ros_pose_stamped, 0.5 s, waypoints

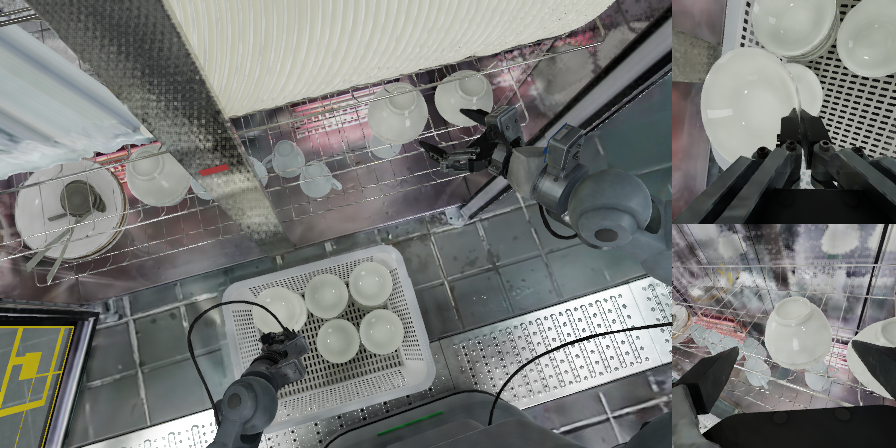R 558 -182 600, 79 38 -49, 37 -92 -14, 101. L 324 212 206, 37 -23 -90, -93 -17 -34, 3. Camera 296 95 1318, 21 -7 -98, -32 -95 0
right_pose: {position: {x: 0.5584, y: -0.1817, z: 0.6000}, orientation: {x: -0.852, y: -0.128, z: -0.484, w: 0.153}}
right_gripper: {position: 0.1009}
left_pose: {position: {x: 0.3244, y: 0.2121, z: 0.2060}, orientation: {x: -0.731, y: 0.645, z: -0.221, w: 0.034}}
left_gripper: {position: 0.0030}

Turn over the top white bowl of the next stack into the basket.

right_pose: {position: {x: 0.5679, y: -0.1782, z: 0.5864}, orientation: {x: -0.850, y: -0.146, z: -0.494, w: 0.112}}
right_gripper: {position: 0.1014}
left_pose: {position: {x: 0.3263, y: 0.2063, z: 0.1922}, orientation: {x: -0.729, y: 0.647, z: -0.220, w: 0.037}}
left_gripper: {position: 0.0000}
